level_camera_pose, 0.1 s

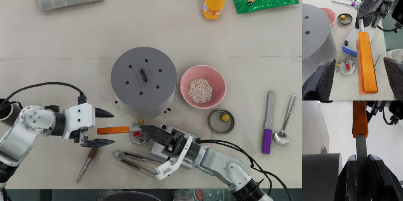R -14 725 154, -90 -10 43, 8 -99 -7, 12. L -96 718 149, 85 52 2, 6 -7 -100, 56. Camera 923, 0 96 29, 100 0 0
R496681289410490543508401493012 L476679287585552502506493400056

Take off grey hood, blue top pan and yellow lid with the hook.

R496682288411480540510404474000 L475679286587549495510473404056
